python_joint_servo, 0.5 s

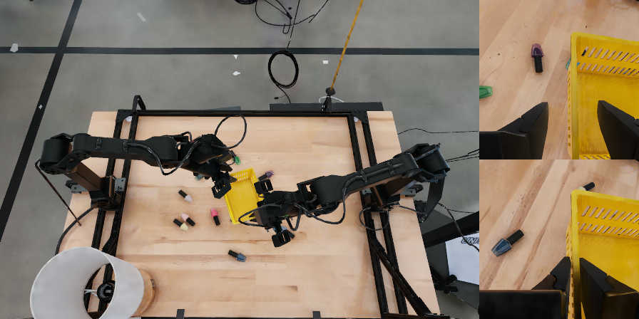R joints 16 92 68 -23 7 -11, -91 -29 174, -4 68 -73, 92 31 24, 4. L joints 7 90 67 -26 1 -18, 40 37 180, 5 -66 -75, -92 -32 23, 35. Camera -296 10 1035, 41 0 -91, 1 -100 0
right.servo_j([0.273, 1.613, 1.195, -0.399, 0.120, -0.195])
right.gripper.move(0.004)
left.servo_j([0.127, 1.562, 1.172, -0.452, 0.022, -0.311])
left.gripper.move(0.035)

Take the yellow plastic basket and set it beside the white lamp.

right.gripper.move(0.000)
left.servo_j([0.123, 1.590, 1.163, -0.418, 0.022, -0.309])
left.gripper.move(0.000)
